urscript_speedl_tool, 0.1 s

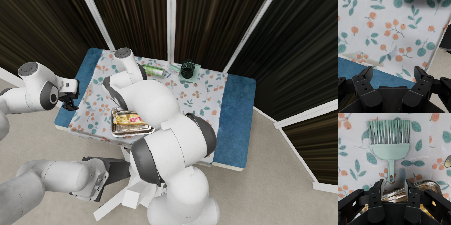R -199 892 379, -5 99 -12, 95 0 -32, 40. L -504 855 322, 0 100 0, 7 0 -100, 76. Camera 1025, 0 96 29, 100 0 0

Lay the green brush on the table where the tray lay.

speedl(in_tool([-0.018, 0.038, 0.009, -0.01, 0.04, 0.01]), a=5) # right
rq_move(136) # right
speedl(in_tool([0.000, 0.000, 0.000, 0.00, 0.00, 0.00]), a=5) # left
rq_move(27) # left
